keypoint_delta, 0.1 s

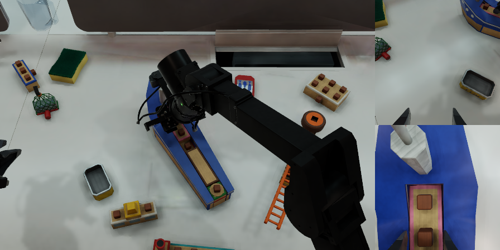R -26 651 470, -22 90 38, 88 2 47, 31. L -321 531 317, 39 64 66, 86 0 -51, 35. Camera 719, 0 82 57, 100 0 0

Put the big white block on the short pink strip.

R508477490497500501505499504 L500500500504500498496500502
